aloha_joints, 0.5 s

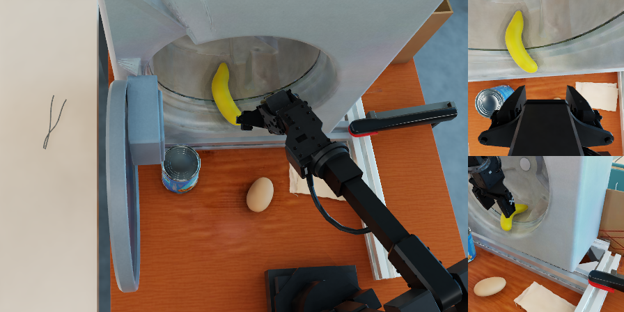R joints 22 -8 29 -11 49 30, 289 95 175, 36 0 -93, -4 -100 -2, 55. Camera 3 250 817, 34 -15 -93, -6 -99 14
[0.390, -0.137, 0.508, -0.189, 0.852, 0.530, 0.97]

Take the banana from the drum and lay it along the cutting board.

[0.509, 0.015, 0.352, -0.346, 0.778, 0.685, 0.91]
